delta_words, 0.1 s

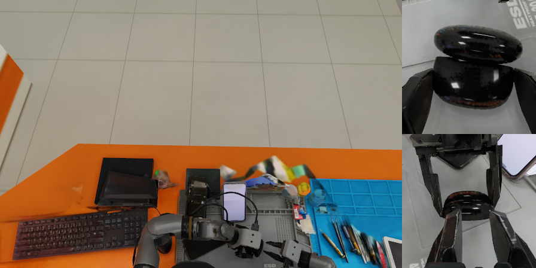R 204 999 128, -79 51 35, 40 -1 91, 23. L 160 1047 139, 67 72 -18, -24 -1 -97, 61. Camera 1066, -1 88 47, 100 1 0

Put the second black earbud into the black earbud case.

R left 6 down 2 near 1 tipnear 1 tipleft 1 close 1 L down 1 away 2 tipaway 1 tipleft 1 close 11
